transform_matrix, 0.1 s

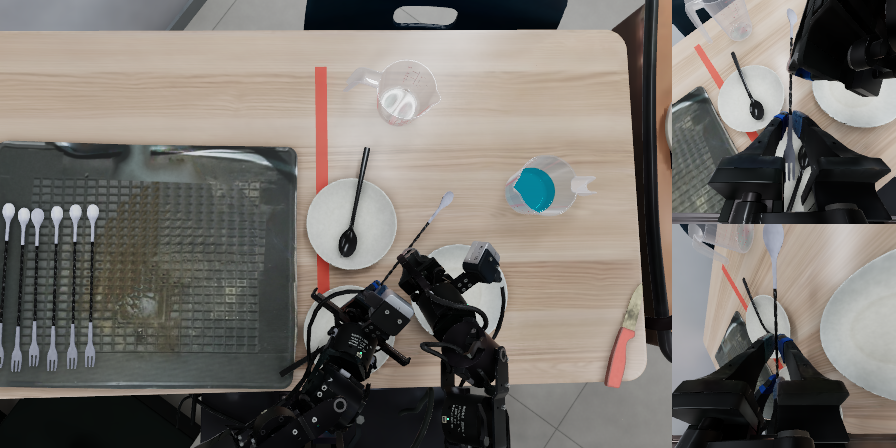R 309 -130 88, 60 25 -76, -50 -62 -60, 3. L 260 -85 83, 66 -37 -66, -59 -79 -14, 5. Camera 295 11 857, 7 -4 -100, 1 -100 4
right matrix: 0.621 -0.501 0.603 0.309 -0.744 -0.619 0.251 -0.130 0.247 -0.604 -0.757 0.088; gripper: 0.003
left matrix: 0.467 -0.593 0.656 0.260 -0.482 -0.792 -0.374 -0.085 0.741 -0.142 -0.656 0.083; gripper: 0.005

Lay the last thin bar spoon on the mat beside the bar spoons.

right matrix: 0.621 -0.501 0.603 0.308 -0.746 -0.614 0.258 -0.129 0.241 -0.610 -0.755 0.088; gripper: 0.017
left matrix: 0.475 -0.588 0.654 0.260 -0.481 -0.796 -0.367 -0.084 0.737 -0.140 -0.661 0.083; gripper: 0.000
